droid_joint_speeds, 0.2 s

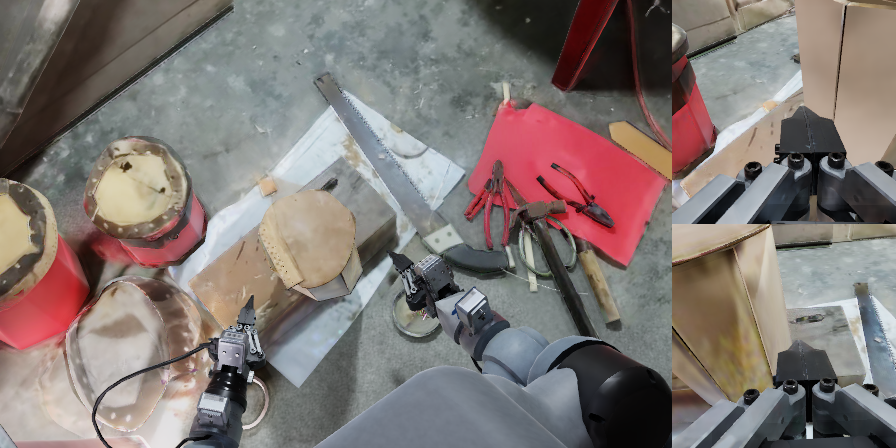R joints -114 69 30 122 16 -4 6, 327 -243 268, 89 7 -45, 8 -100 0, 0. L joints 84 -67 -9 -106 -6 5 17, 394 -8 266, 68 -66 -31, -70 -72 0, 0. Camera 88 35 1452, 27 -19 -95, -57 -82 0

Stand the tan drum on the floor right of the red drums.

[0.00, 0.00, 0.00, 0.00, 0.00, 0.00, 0.00, 1.00, -0.02, 0.00, 0.01, 0.00, 0.01, 0.00, 0.00, 1.00]
